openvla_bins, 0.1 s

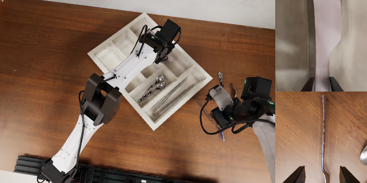R 295 81 661, -9 12 99, 84 -52 14, 34. L 112 -182 794, 24 -15 96, 68 -67 -28, 15. Camera 747, 0 -27 -96

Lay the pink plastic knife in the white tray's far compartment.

128 128 128 128 128 128 95 128 128 128 128 128 128 0
